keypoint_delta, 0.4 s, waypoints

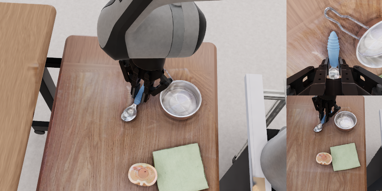R -7 763 393, -16 95 -28, 85 -2 -53, 18. Camera 792, 0 89 45, 100 0 0

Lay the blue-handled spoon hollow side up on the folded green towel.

R507440472520499484492501508
